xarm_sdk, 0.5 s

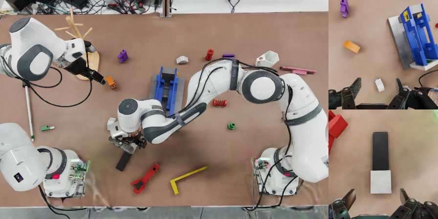R 95 186 43, -20 10 -97, 45 89 -1, 84. L 333 316 270, 0 -35 -94, -47 -83 31, 70. Camera -86 22 1039, 34 0 -94, -1 -100 0
right.set_servo_cartesian([94.9, 185.8, 43.3, -179.6, -13.1, 152.9])
right.set_gripper_position(844)
left.set_servo_cartesian([332.8, 316.2, 270.4, 162.0, -9.3, -26.4])
left.set_gripper_position(699)

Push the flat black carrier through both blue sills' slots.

right.set_servo_cartesian([91.4, 191.5, 19.9, -179.8, -12.9, 153.0])
right.set_gripper_position(850)
left.set_servo_cartesian([332.8, 316.2, 270.4, 161.9, -9.3, -26.4])
left.set_gripper_position(697)
